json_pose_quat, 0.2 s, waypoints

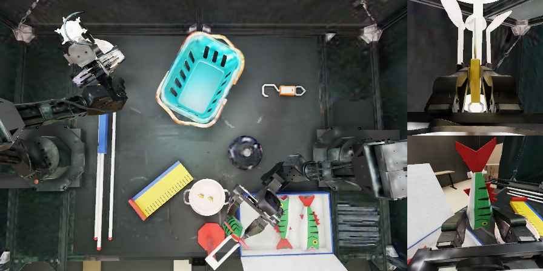R -190 -97 127, -74 67 -8, 67 75 2, 52. L 318 328 144, 79 53 -30, -56 83 -2, 9. Camera -1 3 888, 9 -1 -100, 0 -100 1
{"right": {"position": [-0.190, -0.097, 0.127], "rotation": [0.632, -0.256, -0.688, -0.249], "gripper": 0.052}, "left": {"position": [0.318, 0.328, 0.144], "rotation": [0.566, -0.242, 0.770, 0.167], "gripper": 0.009}}

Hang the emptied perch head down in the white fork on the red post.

{"right": {"position": [-0.190, -0.097, 0.126], "rotation": [0.633, -0.255, -0.688, -0.247], "gripper": 0.036}, "left": {"position": [0.317, 0.328, 0.144], "gripper": 0.006}}
